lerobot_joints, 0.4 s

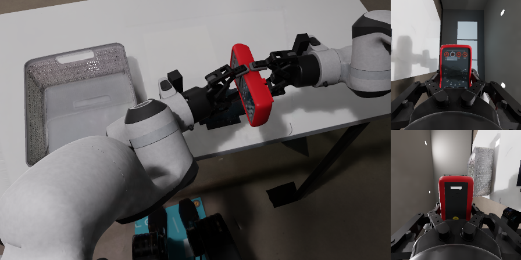R joints -47 40 34 -94 62 87 -81, 632 -215 258, 1 100 0, 0 0 -100, 79. L joints -15 24 -10 -108 -119 123 6, 626 -194 259, 32 -95 -1, 3 0 100, 85. Camera 148 20 901, 50 -11 -86, -21 -98 0
{"right_j1.pos": -47.5, "right_j2.pos": 39.7, "right_j3.pos": 34.5, "right_j4.pos": -94.2, "right_j5.pos": 61.8, "right_j6.pos": 87.4, "right_j7.pos": -80.7, "right_grip.pos": 93, "left_j1.pos": -15.2, "left_j2.pos": 24.3, "left_j3.pos": -10.0, "left_j4.pos": -108.4, "left_j5.pos": -119.4, "left_j6.pos": 123.1, "left_j7.pos": 6.2, "left_grip.pos": 100}

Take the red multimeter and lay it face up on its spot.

{"right_j1.pos": -47.4, "right_j2.pos": 39.7, "right_j3.pos": 34.4, "right_j4.pos": -94.4, "right_j5.pos": 61.8, "right_j6.pos": 87.5, "right_j7.pos": -80.6, "right_grip.pos": 46, "left_j1.pos": -15.1, "left_j2.pos": 24.5, "left_j3.pos": -10.0, "left_j4.pos": -108.1, "left_j5.pos": -119.7, "left_j6.pos": 123.1, "left_j7.pos": 6.9, "left_grip.pos": 100}
